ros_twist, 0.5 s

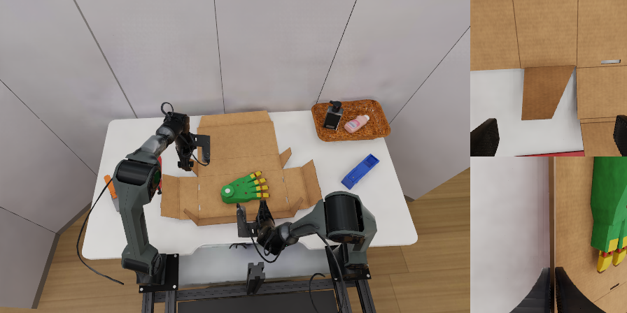R 148 -62 50, 54 2 -84, 84 4 54, 3. L 380 199 106, -2 1 -100, -100 -2 2, 90. Camera -147 23 1051, 48 0 -88, -4 -100 -2

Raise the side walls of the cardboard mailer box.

right_twist: {linear: {x: 0.036, y: 0.001, z: 0.005}, angular: {x: -0.03, y: 0.64, z: -0.01}}
right_gripper: {position: 0.000}
left_twist: {linear: {x: -0.001, y: -0.001, z: 0.001}, angular: {x: 0.00, y: 0.00, z: 0.00}}
left_gripper: {position: 0.091}
